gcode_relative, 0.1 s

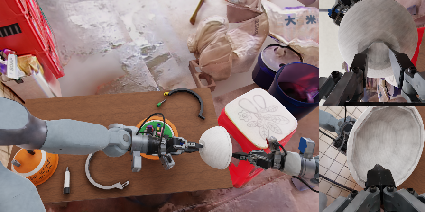R 310 -240 642, 28 95 -17, 61 -31 -73, 0. L 344 -128 640, -6 -97 -22, -5 23 -97, 28. Camera 103 31 1381, 50 -4 -87, -8 -100 0

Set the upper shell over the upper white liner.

T1 G91 G1 X8.4 Y9.0 Z-3.5 A-2.5 B-2.9 C1.3 S0.0
T2 G91 G1 X4.6 Y7.2 Z11.9 A3.6 B0.3 C0.5 S0.0
